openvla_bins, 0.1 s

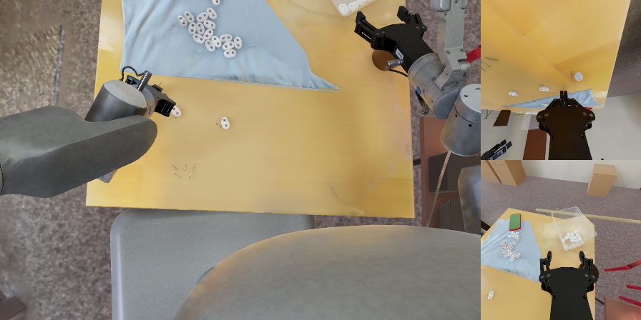R 235 -235 823, -28 -73 63, 96 -18 21, 69. L -147 -119 864, 5 -27 96, -85 -51 -10, 1. Camera 869, 20 -15 -97

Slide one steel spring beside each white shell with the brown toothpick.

128 128 128 128 128 128 255 129 128 129 128 128 128 0
